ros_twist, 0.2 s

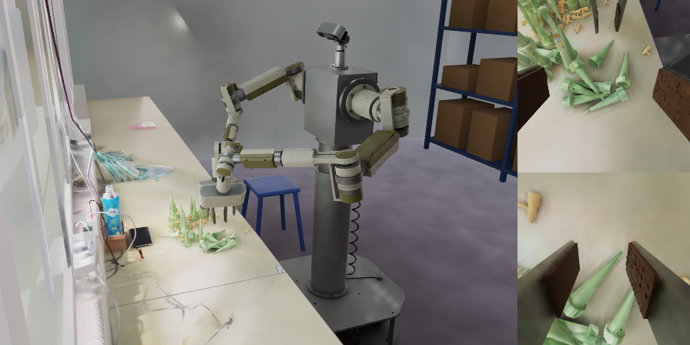R 491 -27 47, -1 -2 -100, -100 2 1, 39. L 532 149 164, -12 -64 -76, -99 17 1, 84. Camera 941 1679 888, -32 -88 -34, -94 34 0

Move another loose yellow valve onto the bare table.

right_twist: {linear: {x: 0.207, y: -0.112, z: 0.021}, angular: {x: 0.04, y: -0.01, z: -1.39}}
right_gripper: {position: 0.034}
left_twist: {linear: {x: 0.000, y: 0.000, z: 0.000}, angular: {x: 0.00, y: 0.00, z: 0.00}}
left_gripper: {position: 0.084}
